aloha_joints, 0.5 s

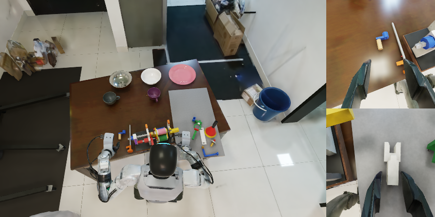R joints -8 -33 21 -20 64 47 -51, 285 -132 19, 68 -2 -73, -3 -100 -1, 30. L joints 23 34 47 -44 -43 72 -24, 207 297 150, 79 -6 -62, -7 -100 1, 49. Camera -181 -16 1235, 51 3 -86, 7 -100 0
[0.408, 0.594, 0.824, -0.771, -0.747, 1.254, -0.421, 0.62, -0.141, -0.579, 0.375, -0.358, 1.118, 0.825, -0.886, 0.37]

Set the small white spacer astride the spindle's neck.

[0.408, 0.594, 0.824, -0.771, -0.747, 1.254, -0.421, 0.62, 0.025, -0.596, 0.491, -0.369, 0.766, 0.466, -0.711, 0.37]
